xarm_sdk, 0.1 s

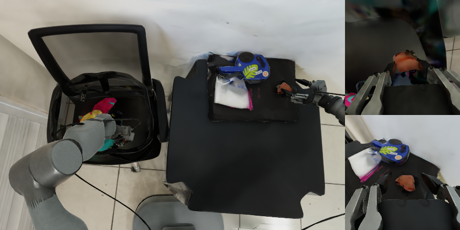R 658 -441 81, 64 46 -61, 58 -81 0, 80. L 448 302 -201, -5 -8 -100, -99 11 4, 51. Camera 345 87 894, 21 -3 -98, 1 -100 3
right.set_servo_cartesian([657.6, -441.4, 80.8, 179.6, -52.2, 36.1])
right.set_gripper_position(680)
left.set_servo_cartesian([447.9, 302.3, -200.9, 177.8, -4.7, -96.4])
left.set_gripper_position(430)

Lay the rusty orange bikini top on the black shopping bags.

right.set_servo_cartesian([666.7, -434.9, 79.0, 179.6, -50.8, 37.6])
right.set_gripper_position(635)
left.set_servo_cartesian([452.1, 294.2, -199.1, 177.7, -5.6, -94.8])
left.set_gripper_position(396)
